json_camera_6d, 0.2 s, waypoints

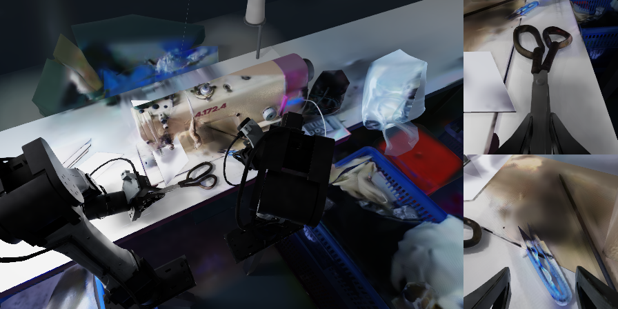R 30 -15 781, -64 -6 76, 60 -66 46, 56. L -211 112 727, 79 -12 60, 47 76 -46, 15. Camera 703, 0 -53 -85
{"right": {"position": [0.030, -0.015, 0.781], "rotation": [-0.476, -0.752, -0.456, 0.599, -0.657, 0.458], "gripper": 0.056}, "left": {"position": [-0.211, 0.112, 0.727], "rotation": [0.400, -0.643, -0.653, 0.467, 0.756, -0.458], "gripper": 0.015}}

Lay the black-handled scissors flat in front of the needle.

{"right": {"position": [0.032, -0.017, 0.784], "rotation": [-0.487, -0.745, -0.456, 0.610, -0.664, 0.433], "gripper": 0.056}, "left": {"position": [-0.209, 0.127, 0.730], "rotation": [0.412, -0.663, -0.625, 0.454, 0.744, -0.490], "gripper": 0.000}}
